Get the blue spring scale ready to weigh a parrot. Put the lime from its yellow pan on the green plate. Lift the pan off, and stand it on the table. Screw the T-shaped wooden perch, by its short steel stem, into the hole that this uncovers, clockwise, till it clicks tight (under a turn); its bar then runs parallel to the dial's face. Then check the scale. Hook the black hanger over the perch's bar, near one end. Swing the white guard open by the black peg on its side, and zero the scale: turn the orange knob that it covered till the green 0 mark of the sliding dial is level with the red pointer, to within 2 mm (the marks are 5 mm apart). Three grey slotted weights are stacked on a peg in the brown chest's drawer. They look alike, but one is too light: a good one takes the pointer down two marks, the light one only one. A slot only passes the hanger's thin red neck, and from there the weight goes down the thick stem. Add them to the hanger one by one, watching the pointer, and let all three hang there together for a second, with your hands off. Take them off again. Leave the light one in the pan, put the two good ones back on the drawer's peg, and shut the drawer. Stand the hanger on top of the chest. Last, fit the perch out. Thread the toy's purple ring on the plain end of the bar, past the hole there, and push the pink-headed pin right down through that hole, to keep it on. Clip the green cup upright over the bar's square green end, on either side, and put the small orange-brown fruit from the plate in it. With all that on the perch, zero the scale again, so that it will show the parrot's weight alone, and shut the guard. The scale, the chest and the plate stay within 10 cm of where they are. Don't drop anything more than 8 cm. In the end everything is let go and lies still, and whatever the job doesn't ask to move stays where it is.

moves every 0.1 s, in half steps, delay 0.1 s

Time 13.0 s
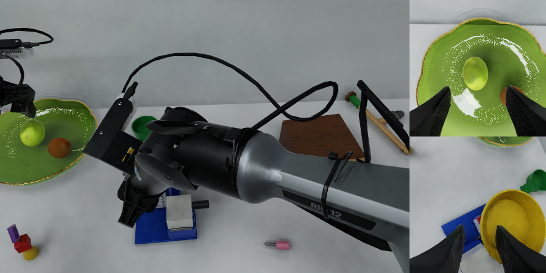C546 R470610330466584543540471587036 L404611374500592540600499503063

R486510508 L489486496
R489508507 L489486496
R490504506 L490486497
R493500503 L490486497
R493496503 L490488497
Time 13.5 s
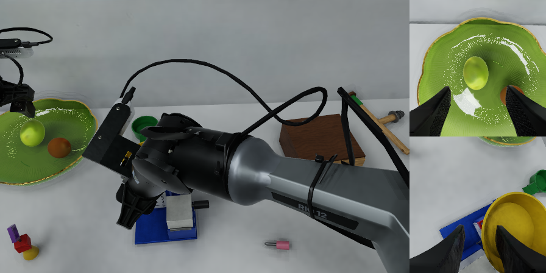C546 R469613331466584543539471587036 L404611373500592540600499503063

R495496501 L492492498
R495496501 L492492498
R495496501 L494492499
R495496501 L494492499
R495496501 L494492499
R496496502 L495494497
R496496502 L495494497
R496496502 L495494497
R497498501 L495494497
R497498501 L494494499
R497498501 L495496497
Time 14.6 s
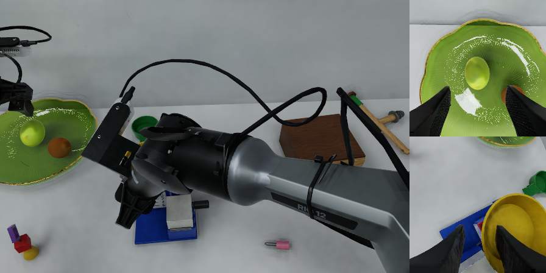C546 R468613331466584543540471587036 L403610373499592540600500503063

L497496498
L497496498
hold
hold
hold
